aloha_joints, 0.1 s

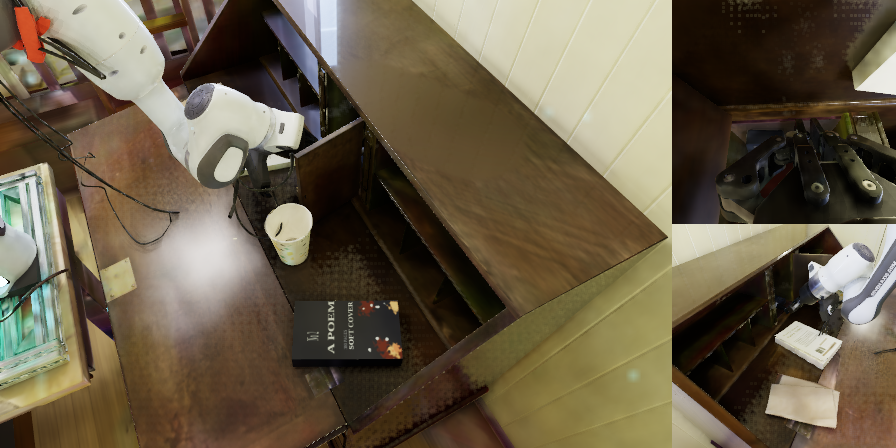R joints -2 40 -11 -119 -25 206 22, 714 -79 27, 69 -2 -72, 4 100 1, 13. Camera 435 -695 778, 24 50 -84, 90 -43 0
[-0.036, 0.703, -0.192, -2.080, -0.428, 3.602, 0.386, 0.14]

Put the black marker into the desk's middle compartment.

[-0.102, 0.752, -0.138, -1.976, -0.486, 3.555, 0.389, 0.00]
